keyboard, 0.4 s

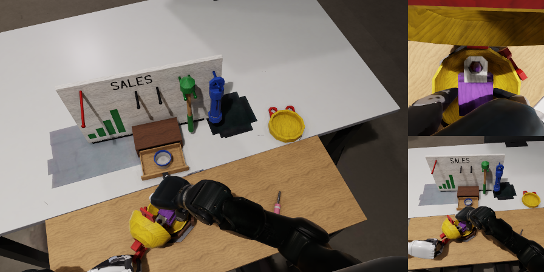R -89 816 250, -14 96 -25, -86 1 51, 41, tips -31 79 171, -33 140 178, -32 98 117, -52 101 114, -69 103 109. L -158 808 142, 41 54 73, 87 -1 -49, 7, tips -7 95 171, -7 128 182, 6 98 122, 25 101 123, 44 103 122. Camera 862, 0 87 50, 100 0 0

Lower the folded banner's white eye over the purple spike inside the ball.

R> w1 z8 L> x7
